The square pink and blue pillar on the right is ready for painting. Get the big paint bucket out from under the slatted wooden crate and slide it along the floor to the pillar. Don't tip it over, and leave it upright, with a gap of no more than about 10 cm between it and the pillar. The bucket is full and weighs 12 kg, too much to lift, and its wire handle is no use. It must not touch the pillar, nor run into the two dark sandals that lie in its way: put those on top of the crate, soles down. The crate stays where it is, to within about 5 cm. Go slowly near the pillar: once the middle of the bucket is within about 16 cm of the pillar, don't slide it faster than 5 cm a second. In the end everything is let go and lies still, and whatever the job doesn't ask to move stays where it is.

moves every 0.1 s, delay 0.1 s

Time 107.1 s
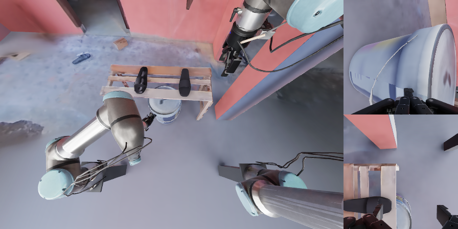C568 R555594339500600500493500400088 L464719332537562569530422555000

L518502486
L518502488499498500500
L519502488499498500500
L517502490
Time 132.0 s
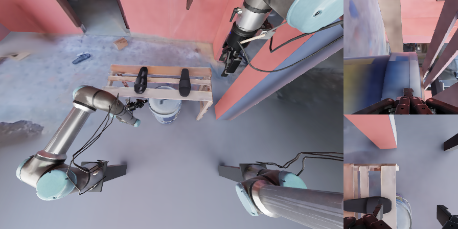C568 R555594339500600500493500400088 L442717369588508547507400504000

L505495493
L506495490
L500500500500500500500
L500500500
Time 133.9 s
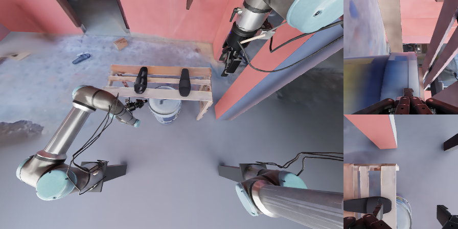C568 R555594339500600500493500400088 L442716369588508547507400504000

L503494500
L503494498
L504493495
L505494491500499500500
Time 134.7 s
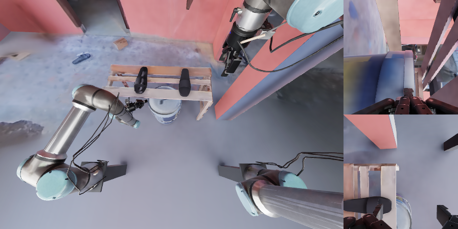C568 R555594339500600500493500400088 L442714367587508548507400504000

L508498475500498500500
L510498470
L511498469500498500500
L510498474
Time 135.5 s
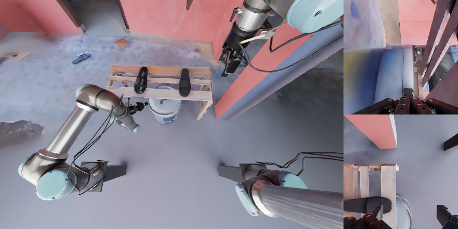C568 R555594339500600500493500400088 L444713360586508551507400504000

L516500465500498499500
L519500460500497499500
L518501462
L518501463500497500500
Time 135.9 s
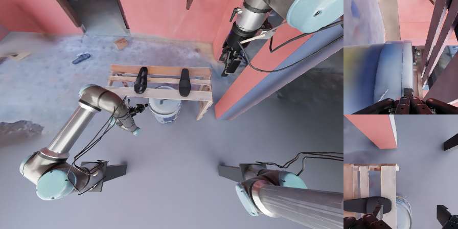C568 R555594339500600500493500400088 L445713357585508552507400504000

L521501458500497499500
L521502461500498500500
L500500500500500500500
L500500500
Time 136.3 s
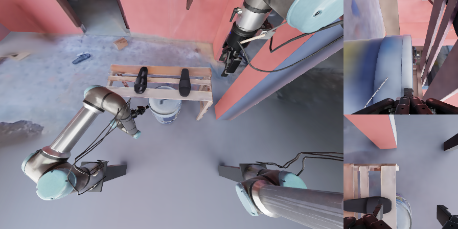C568 R555594339500600500493500400088 L447713351584507554506400504000

L495500507
L495500507
L497499505
L498500502
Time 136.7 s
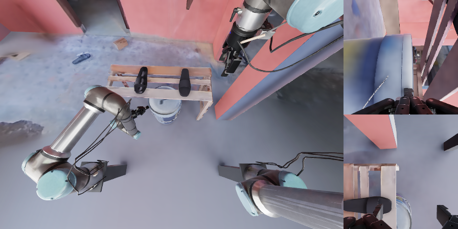C568 R555594339500600500493500400088 L447713352584507554506400504000

L499500501
hold
hold
hold
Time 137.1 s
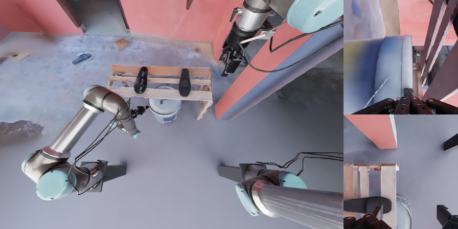C568 R555594339500600500493500400088 L446713352584507554506400504000

hold
L499501502
L497502504500498500500
L493504508500497500500
L490506512500495501500
L489507513499495501500
L489509515499495501500
L489509516499494501500
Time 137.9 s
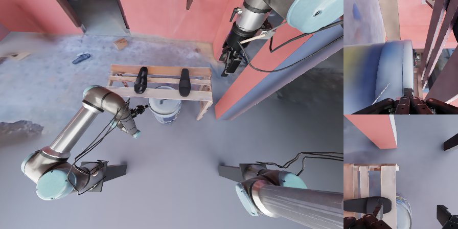C568 R555594339500600500493500400088 L445714355582508556507400504000

L490510517499494501500
L490510517499494501500
L492508514499496500500
L494507513499496500500
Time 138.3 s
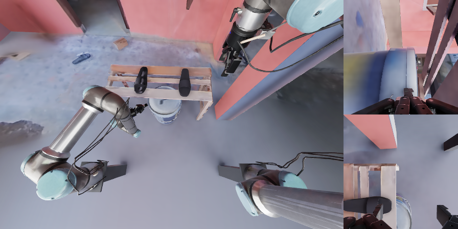C568 R555594339500600500493500400088 L442715359580508560507400505000

L495507513499496500500
L496507512499496500500
L497507512499496501500
L497507511499496501500
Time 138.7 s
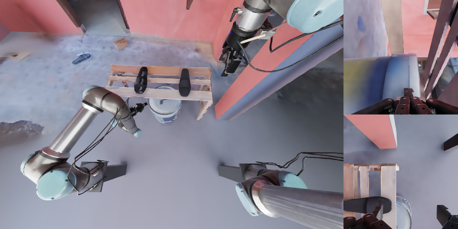C568 R555594339500600500493500400088 L441717362577509563507400505000

L497506511499497501500
L498506510499497501500
L499505507
L499505506
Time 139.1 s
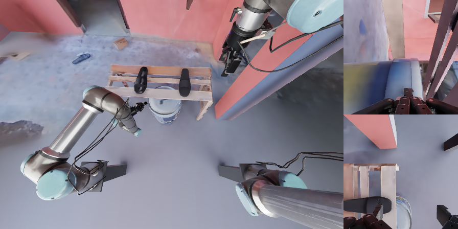C568 R555594339500600500493500400088 L441718365576510565507400506000

L499505506500498500500
L499505505
L499505505
L499504505499498500500
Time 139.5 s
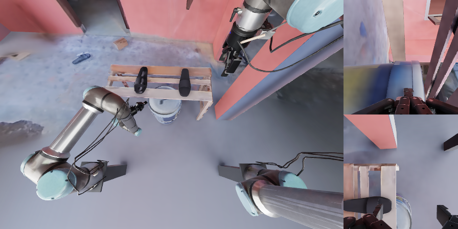C568 R555594339500600500493500400088 L440718367575510566507400506000

L499504505
L499504504
L500504504
L500503503
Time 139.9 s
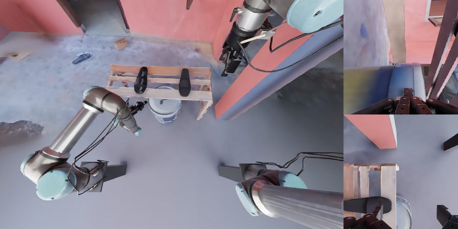C568 R555594339500600500493500400088 L440719368574510567507400506000

L500503503500499500500
L499504503
L499504503
L500504502500498500500
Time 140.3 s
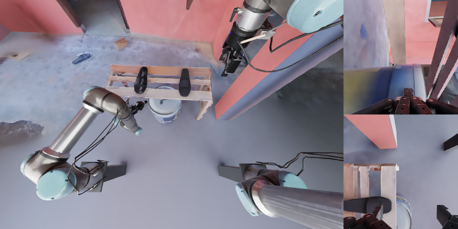C568 R555594339500600500493500400088 L440719369574510567507400506000

L500503503
L500503503
L501503503
L500503503
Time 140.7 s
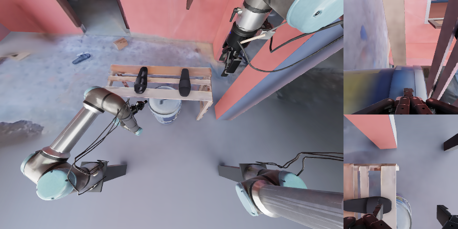C568 R555594339500600500493500400088 L440719370573509568507400506000

L500504502
L500503501
L500503500
L500503499
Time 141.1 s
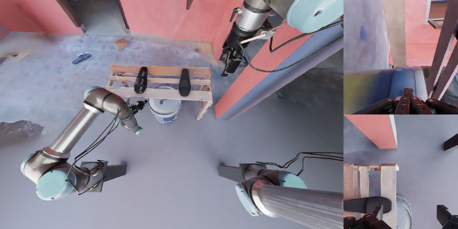C568 R555594339500600500493500400088 L440720370573509568507400506000

L500502499
L500502499
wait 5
L502498500
L505497500
L506496500
L507494500
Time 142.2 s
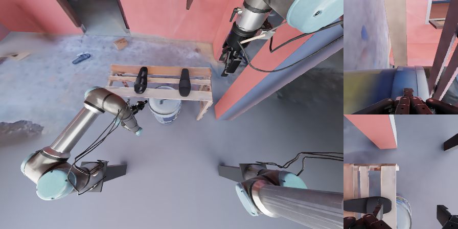C568 R555594339500600500493500400088 L441720370572510568507401507000

L507493500
L507493500
L506493500
L507493500
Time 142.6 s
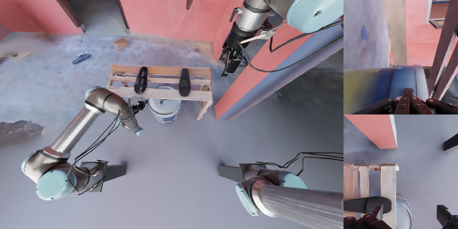C568 R555594339500600500493500400088 L442720370572510569508401507000

L508492500500500500500
L508492499
L508492497
L508492495
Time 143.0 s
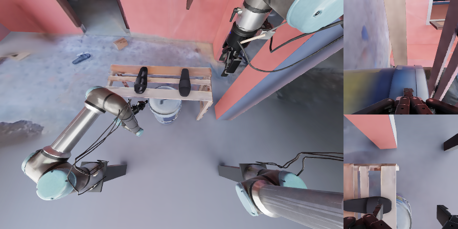C568 R555594339500600500493500400088 L442719370571511569508401508000

L508492492
L508492489
L508493485
L500500500500500500500
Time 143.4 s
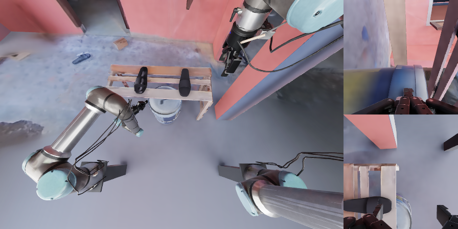C568 R555594339500600500493500400088 L442719369571511570508401508000

hold
L497500504
L492500504
L487500503
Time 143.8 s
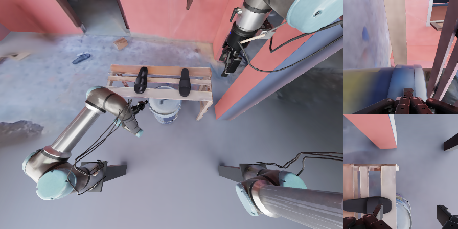C568 R555594339500600500493500400088 L442719369571512570508401508000

L488500507
L490500506
L494500505
L497500504
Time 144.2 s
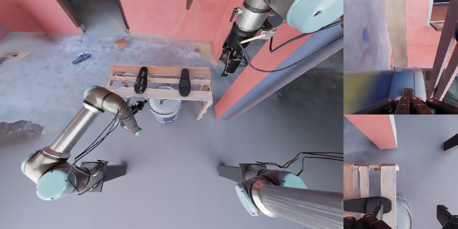C568 R555594339500600500493500400088 L439719370571511570508401508000

L498499502
hold
hold
hold
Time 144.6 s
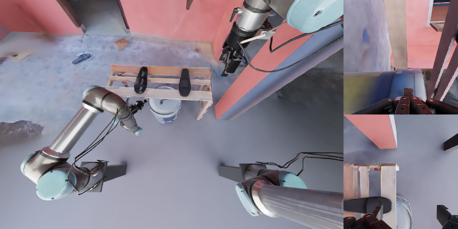C568 R555594339500600500493500400088 L438719371571512570508401508000

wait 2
L502498500
L503498500
L504498500
L504497500
L504497500
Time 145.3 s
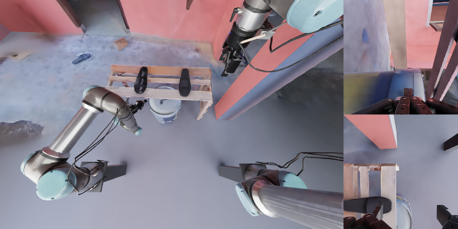C568 R555594339500600500493500400088 L439718371571511570508401508000

L504497500
L503498500
L502499500
hold
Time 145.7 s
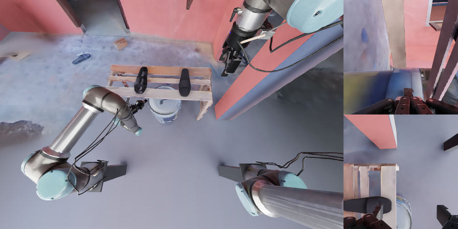C568 R555594339500600500493500400088 L440718371571511570508401508000

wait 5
L501500500
hold
L502499500
L502498500
L502498500
L502498500
L501498500
hold
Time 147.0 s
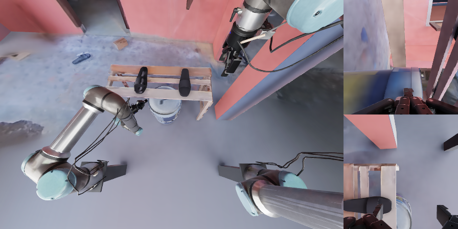C568 R555594339500600500493500400088 L441717371571511570508401508000

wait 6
L501500500
hold
L502499500
L502498500
L502498500
L502498500
L502498500
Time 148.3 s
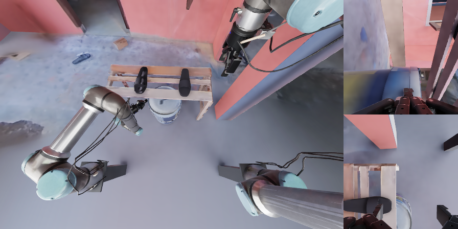C568 R555594339500600500493500400088 L441716371571511570508401508000

L501499500
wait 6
L501499500
L502498500
L502498500
L503497500
L503497500
L504496500
L504497500
L503497500
L503497500
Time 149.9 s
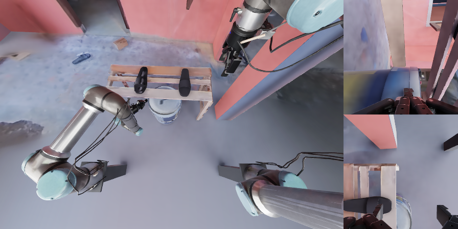C568 R555594339500600500493500400088 L442716371570512570508401509000

L503497500
L503497500
L503497500
L503497500
L503497500
L503497500
L503497500
L503497500
L503497500
L503497500
L503496499
L503496499
L503495498
L504495498
L504495498
L504496498
L504496498
L504496498
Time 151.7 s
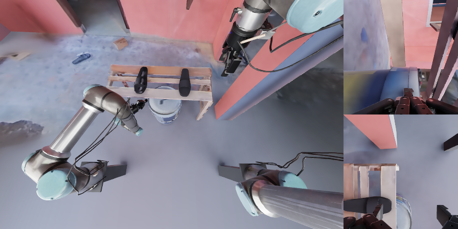C568 R555594339500600500493500400088 L442715371570512570508401509000

L504496498
L503496498
L503497498
L503497498
L503497499
L503497499
L503497499
L503497499
L503497499
L504497498
L504496498
L504496497
L504496497
L505495497
L505495496
L505496497
L505496497
L505496497
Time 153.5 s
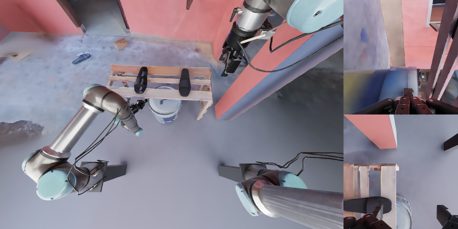C568 R555594339500600500493500400088 L442715370570512570508401509000

L505497497
L504497497
L504497498
L504497498
L504497498
L504497498
L504497498
L504497498
L504497498
L505497497
L505496496
L505496495
L505496495
L506496494
L506496494
L506496494
L500500500500500500500
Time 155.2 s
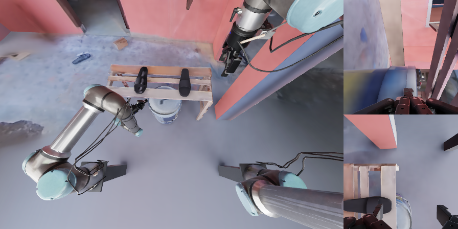C568 R555594339500600500493500400088 L442715370570512571508401509000

hold
L499500501
hold
L498500501
L497500501
L497500500
L497500500
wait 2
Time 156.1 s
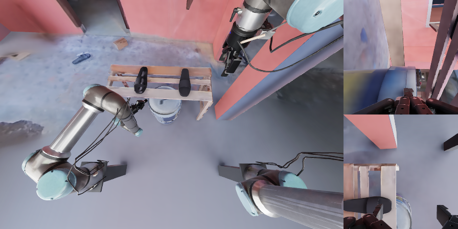C568 R555594339500600500493500400088 L441715370570512571508401509000

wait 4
L500502500500504501500
L501504500499508501500
L501506500499512501500
L501507500499514502500
L501506500499514502500
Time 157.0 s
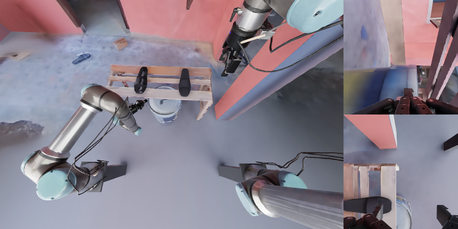C568 R555594339500600500493500400088 L441715369573513567510401509000

L500506500499514502500
L500505500499512501500
L500504500499511501500
L500504500499510501500
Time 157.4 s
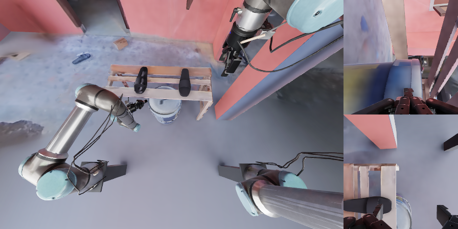C568 R555594339500600500493500400088 L441717369581515557512401508000

L501504500499509501500
L501504500499509501500
L501503500499509501500
L501503500500509501500
